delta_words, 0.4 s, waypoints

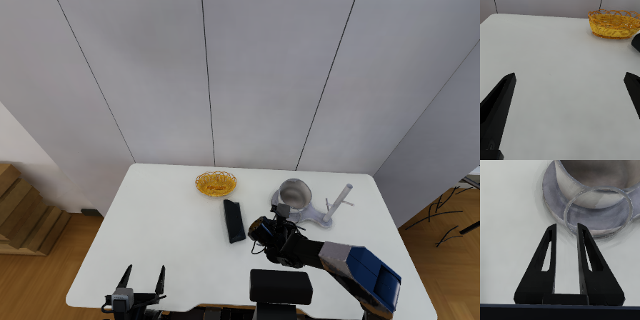R 168 724 380, 23 47 85, 97 -3 -25, 19. L -256 711 194, 1 4 100, 100 -5 -1, 97. Camera 831, 2 74 67, 100 -3 0

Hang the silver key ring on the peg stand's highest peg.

R left 8 down 8 away 1 cw 1 open 1
